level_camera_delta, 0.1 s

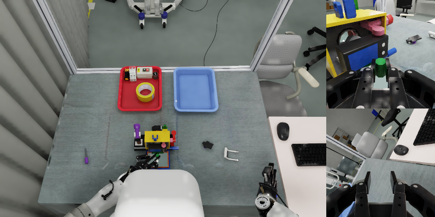R 498 1126 328, 44 26 86, 45 77 -46, 40. L -29 1209 411, 66 25 71, 73 0 -68, 18. Camera 1292, 0 87 49, 100 0 0

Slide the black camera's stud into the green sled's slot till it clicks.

R500500500500500500499 L500500503500500500482
